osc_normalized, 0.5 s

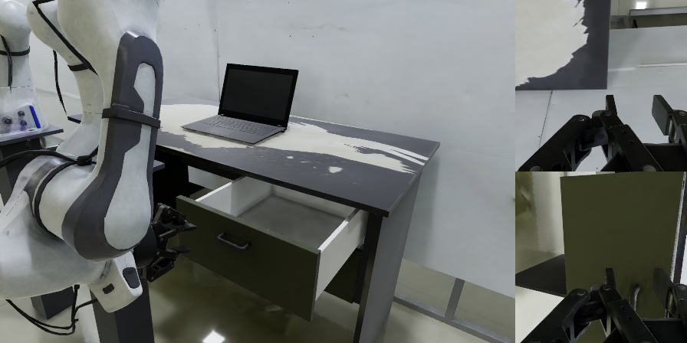R -75 -579 277, 91 5 -40, 40 0 92, 41. L 350 309 717, 49 0 -87, 1 100 1, 40. Camera -475 -1017 665, 76 52 -39, 57 -82 3

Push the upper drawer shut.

[0.046, 0.028, -0.198, -0.004, -0.031, 0.000, 1.00, 0.000, 0.000, 0.000, 0.000, 0.000, 0.000, 0.08]
